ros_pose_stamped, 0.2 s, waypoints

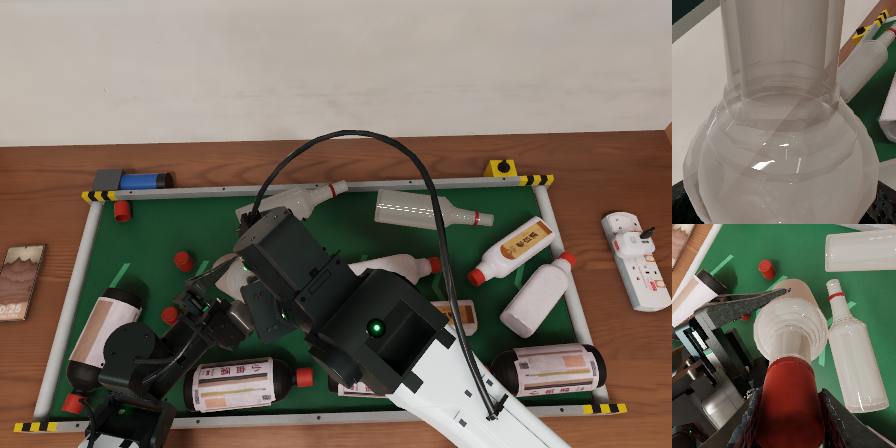R 275 56 323, 42 48 -77, 51 -83 -23, 29. L 325 111 223, 80 -59 -11, -53 -59 -61, 66. Camera 78 -37 843, 48 1 -88, -1 -100 -2
right_pose: {position: {x: 0.2751, y: 0.0565, z: 0.3226}, orientation: {x: -0.915, y: -0.222, z: -0.277, w: 0.194}}
right_gripper: {position: 0.0288}
left_pose: {position: {x: 0.3246, y: 0.1110, z: 0.2233}, orientation: {x: -0.594, y: 0.451, z: -0.666, w: 0.007}}
left_gripper: {position: 0.0662}

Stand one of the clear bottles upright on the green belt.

right_pose: {position: {x: 0.2669, y: 0.0458, z: 0.3374}, orientation: {x: -0.916, y: -0.224, z: -0.274, w: 0.190}}
right_gripper: {position: 0.0439}
left_pose: {position: {x: 0.3255, y: 0.1118, z: 0.2210}, orientation: {x: -0.595, y: 0.453, z: -0.664, w: 0.009}}
left_gripper: {position: 0.0253}
